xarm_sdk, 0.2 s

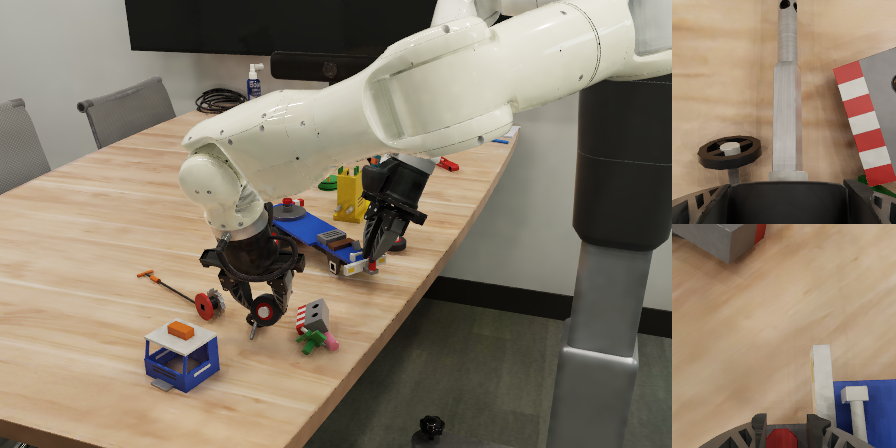R 344 99 69, 28 41 -87, 81 -59 -1, 12. L 446 292 54, -5 -33 -94, -99 -8 8, 46. Camera 47 1043 529, 33 -86 -38, -93 -36 -1
right.set_servo_cartesian([344.2, 99.2, 68.8, -179.0, -29.7, 53.5])
right.set_gripper_position(115)
left.set_servo_cartesian([446.4, 292.2, 54.3, 174.9, -18.6, -83.8])
left.set_gripper_position(434)

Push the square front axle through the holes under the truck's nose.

right.set_servo_cartesian([343.4, 95.8, 70.9, -179.2, -30.1, 54.5])
right.set_gripper_position(0)
left.set_servo_cartesian([446.4, 292.0, 54.1, 174.9, -18.6, -83.8])
left.set_gripper_position(319)
